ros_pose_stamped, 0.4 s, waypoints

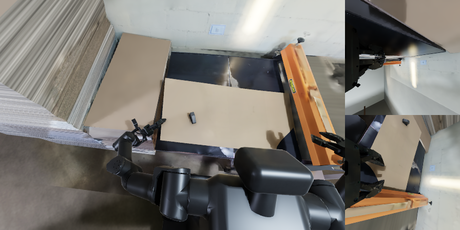R 365 -542 259, 71 26 -66, 35 -94 0, 54. L 439 332 83, 67 -74 -8, 1 -9 100, 4. Camera 22 236 1054, 43 4 -90, 10 -99 0
right_pose: {position: {x: 0.3650, y: -0.5423, z: 0.2590}, orientation: {x: -0.897, y: -0.160, z: -0.407, w: 0.073}}
right_gripper: {position: 0.0539}
left_pose: {position: {x: 0.4391, y: 0.3324, z: 0.0835}, orientation: {x: 0.692, y: 0.246, z: 0.261, w: 0.627}}
left_gripper: {position: 0.0036}

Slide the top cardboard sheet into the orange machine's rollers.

right_pose: {position: {x: 0.3649, y: -0.5423, z: 0.2589}, orientation: {x: -0.897, y: -0.160, z: -0.406, w: 0.072}}
right_gripper: {position: 0.0552}
left_pose: {position: {x: 0.4485, y: 0.2776, z: 0.0820}, orientation: {x: 0.690, y: 0.243, z: 0.259, w: 0.631}}
left_gripper: {position: 0.0000}
